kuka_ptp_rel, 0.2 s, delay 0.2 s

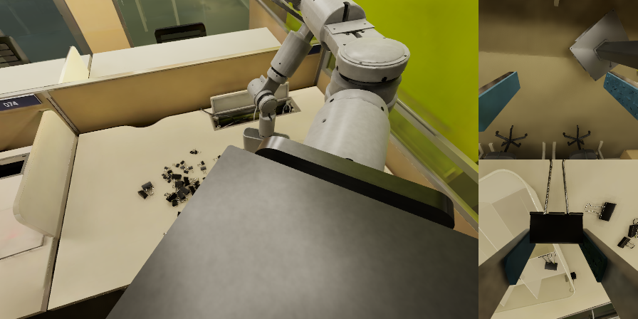R joints -7 31 -53 -95 73 34 -51, 198 -584 106, -2 -4 -100, 99 17 -2, 48. L joints -142 -67 123 -107 -64 131 -15, 414 411 400, -4 -5 -100, -66 -74 6, 94. Torso joints 425. Base. Head -63 52. Camera 28 -58 861, 29 -53 -80, -89 -46 -2

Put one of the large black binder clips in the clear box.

R: PTP_REL {A1 2.78, A2 -2.61, A3 -5.10, A4 -0.37, A5 1.08, A6 -3.78, A7 -5.89}
R: GRIP(37.2)
